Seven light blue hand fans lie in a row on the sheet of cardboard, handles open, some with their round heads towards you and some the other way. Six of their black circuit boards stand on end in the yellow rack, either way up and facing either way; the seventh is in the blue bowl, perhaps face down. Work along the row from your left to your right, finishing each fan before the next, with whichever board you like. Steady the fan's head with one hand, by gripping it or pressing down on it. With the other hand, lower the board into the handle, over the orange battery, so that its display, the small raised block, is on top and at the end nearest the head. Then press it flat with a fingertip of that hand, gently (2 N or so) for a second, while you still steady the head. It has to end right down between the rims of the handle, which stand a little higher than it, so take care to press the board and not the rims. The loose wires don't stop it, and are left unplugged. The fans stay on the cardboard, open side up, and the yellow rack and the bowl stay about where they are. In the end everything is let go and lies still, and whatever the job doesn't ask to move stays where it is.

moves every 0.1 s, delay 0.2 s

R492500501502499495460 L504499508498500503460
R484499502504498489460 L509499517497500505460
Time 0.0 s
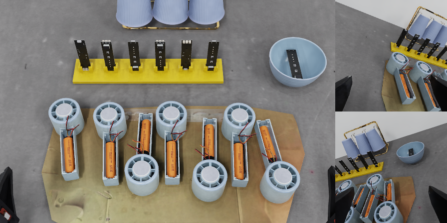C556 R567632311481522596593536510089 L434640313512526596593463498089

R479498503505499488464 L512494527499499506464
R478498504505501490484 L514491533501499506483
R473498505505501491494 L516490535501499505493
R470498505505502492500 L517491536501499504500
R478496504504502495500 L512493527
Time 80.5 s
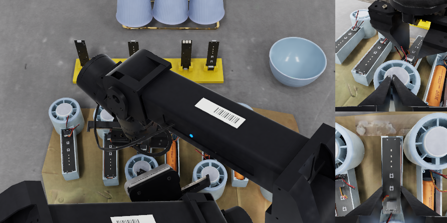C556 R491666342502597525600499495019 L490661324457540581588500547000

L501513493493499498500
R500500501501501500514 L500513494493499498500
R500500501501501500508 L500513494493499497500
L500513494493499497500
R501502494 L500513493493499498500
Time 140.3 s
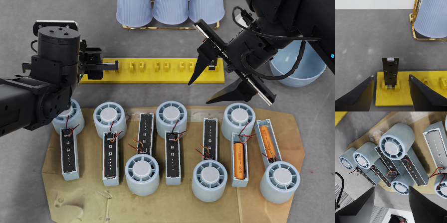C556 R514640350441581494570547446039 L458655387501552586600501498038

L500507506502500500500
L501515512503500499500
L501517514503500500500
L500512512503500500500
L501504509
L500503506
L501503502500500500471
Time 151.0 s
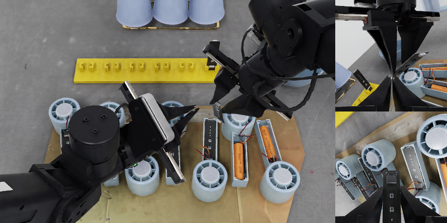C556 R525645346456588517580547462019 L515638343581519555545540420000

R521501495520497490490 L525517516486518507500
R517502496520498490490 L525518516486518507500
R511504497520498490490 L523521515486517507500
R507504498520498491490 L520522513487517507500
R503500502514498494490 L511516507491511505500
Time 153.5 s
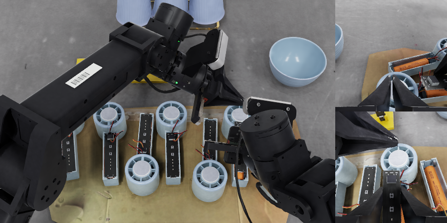C556 R533658340486566574597523498019 L536656356586548483481499402000

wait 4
R501503499503500501490 L501508501
R502507498506501501490 L501517502
R502509498505501500490 L501519502
R501508500 L500515501
R500508500 L499510502
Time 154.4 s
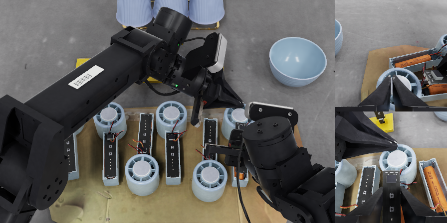C556 R534659340486561578597524498019 L536661357586548482481498402000

R500509499 L499510503
R500507499 L498512503
R500506499 L497515504
R501505499 L497515504500499503500
R501504498 L497514503500498504500
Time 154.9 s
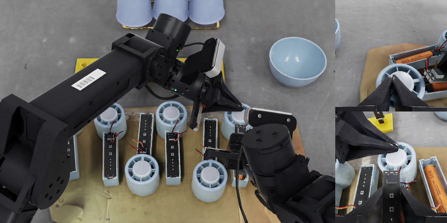C556 R534661340486560579597524499019 L536661357587544481479499402000

R502504498 L497515503500497505500
R502504498 L496515503500497505500
R503504498 L496515503500497506500
R504503499 L496515503500497506500
R504503498 L497514503500497506500
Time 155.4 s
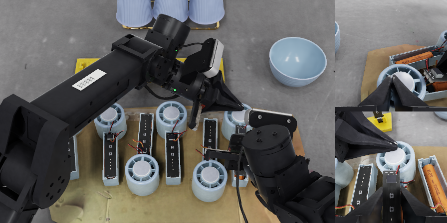C556 R535662340487561579597523498019 L537661357588543480478500403000

R502503498 L497513503500497506500
R502504497 L497513503500497505500
R502504497 L497513503500497505500
R502505497 L497512503500497505500
R502505496 L497512503500497505500
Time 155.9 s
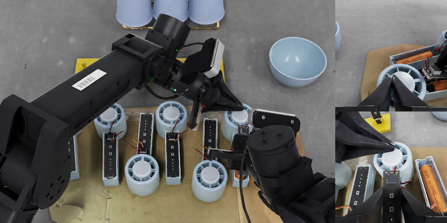C556 R535661340486560579597524498019 L537661357588543480478500402000

R502505495 L497512503500497505500
R501506495 L497512503500497505500
R500506495497500495490 L497512503500497505500
R500506495497501492490 L497512503500497504500
R500507497495503489490 L497512503499497504500
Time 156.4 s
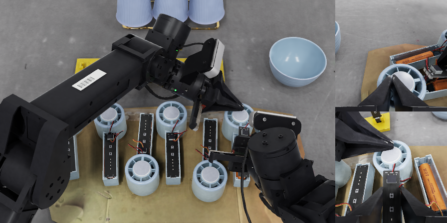C556 R535662339488561578598522498019 L537661357588544481478501402000

R500508498494503487490 L497512503499497505500
R500508499493503488490 L497512503499498505500
R499509499491502489490 L497512503499498504500
R500509498491501492490 L497512503500498504500
R500508497491501495490 L497512503500498504500
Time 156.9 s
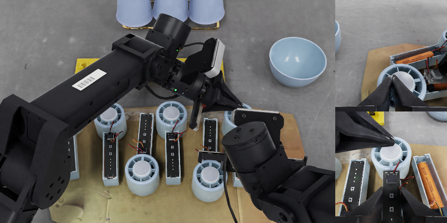C556 R535663340501567574600505494019 L537661357588544481478500402000

R501506498494501498490 L497512503500498504500
R501506497496501499490 L497512503500497504500
R500505497 L497512503500497504500
R500504498 L497512503499498504500
R500504498 L497512503499498504500
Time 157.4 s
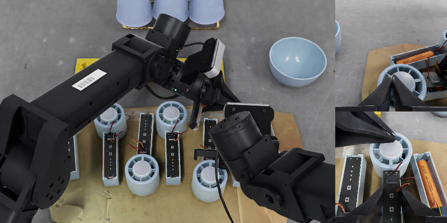C556 R535664340505572569600500493019 L537662357588544481478501402000

R500504498 L496512503499498504500
R500503498 L496512502500498504500
R500502498 L497512502500498504500
L497512502499497504500
L496512503499497504500
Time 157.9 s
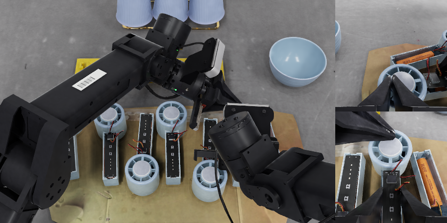C556 R535665340505573568600500493019 L537662357588544481478501402000

L496512503499498504500
L497512502499498504500
L496512502499498504500
L496512503499498504500
R500500500500500500514 L497512502499498504500
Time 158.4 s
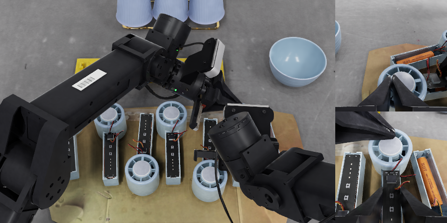C556 R535665340505573568600500493019 L537662357588544481478501402000

R500500500500500500508 L497512502499498504500
L496512503499497504500
L496512503499497504500
L497512502499498504500
L497512502499498504500
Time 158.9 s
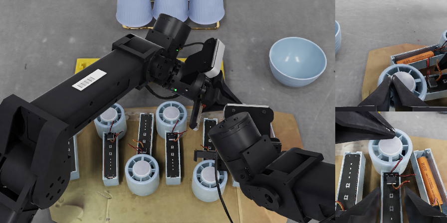C556 R535665340505573568600500493027 L537662357588544481478501402000

L496512502499498504500
R500496500 L496512502499498504500
R500491500 L496512503499498504500
R499492499 L497512502499498504500
R498496497 L496512502500498504500
